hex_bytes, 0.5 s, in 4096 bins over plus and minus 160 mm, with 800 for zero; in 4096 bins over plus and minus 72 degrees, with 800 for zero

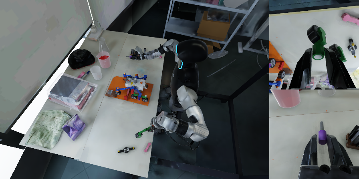R -29 864 878, -88 39 28, 30 0 95, 14. L 97 789 246, -26 96 7, -31 -1 -95, 18. Camera 902, 0 85 53, 100 0 0

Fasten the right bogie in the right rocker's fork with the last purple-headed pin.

7FB8017F67FE80880DFFF8008008008008007FDFFF
